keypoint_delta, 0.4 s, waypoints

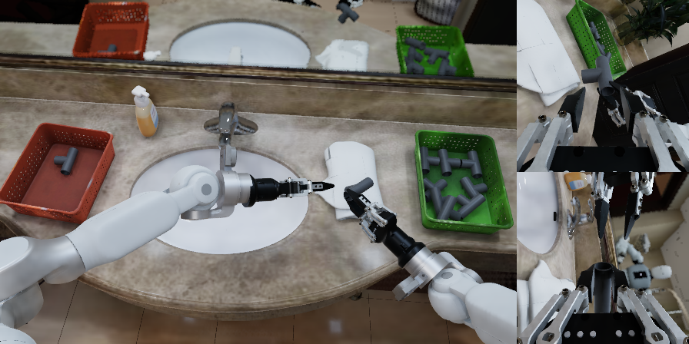R 204 857 509, -63 -2 78, 13 -99 8, 23. L 147 835 519, 93 29 23, 37 -82 -44, 43. Camera 1001, 0 83 56, 100 0 0

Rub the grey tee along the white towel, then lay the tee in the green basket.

R501486504537503522560528535 L522520504487541515484509510
